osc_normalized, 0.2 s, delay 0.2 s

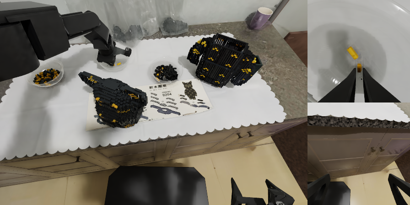R 219 -285 -1, 85 -12 -52, -3 -98 17, 99. L 712 235 21, 19 4 -98, -98 2 -19, 11. Base. Camera 218 26 502, 50 0 -87, 2 -100 1

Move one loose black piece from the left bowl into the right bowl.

[0.000, 0.000, 0.000, 0.000, 0.000, 0.000, -0.98, -0.072, 0.091, 0.177, -0.020, 0.032, 0.086, 0.55, 0.000, 0.000, -0.003]
